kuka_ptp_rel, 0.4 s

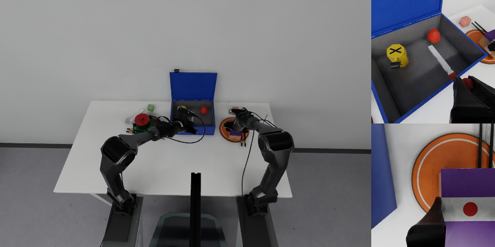R joints 9 106 -62 -12 33 25, 388 -257 52, 30 -5 -95, -12 -99 2, 65. L joints -37 102 -62 -12 5 7, 370 -7 139, 56 -50 -66, -60 -79 8, 14. Camera -194 15 988, 55 1 -83, 1 -100 -1

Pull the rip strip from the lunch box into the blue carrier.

R: PTP_REL {A1 -0.03, A2 1.40, A3 1.01, A4 -0.29, A5 -2.15, A6 0.48}
R: GRIP(50.3)
L: PTP_REL {A1 5.09, A2 13.56, A3 -15.34, A4 -2.52, A5 4.38, A6 1.68}
L: GRIP(0.0)
